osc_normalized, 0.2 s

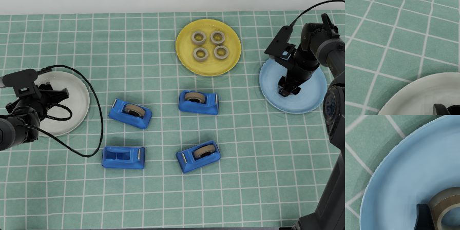R 400 -345 21, 0 0 -100, 80 -60 0, 51. L 387 299 42, 75 12 -65, 23 -97 8, 25. Camera -1 0 858, 35 -3 -93, -3 -100 3

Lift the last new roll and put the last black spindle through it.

[0.000, 0.003, 0.068, 0.000, 0.000, 0.000, 0.12, -0.002, -0.003, 0.071, 0.000, 0.000, 0.000, 0.57]
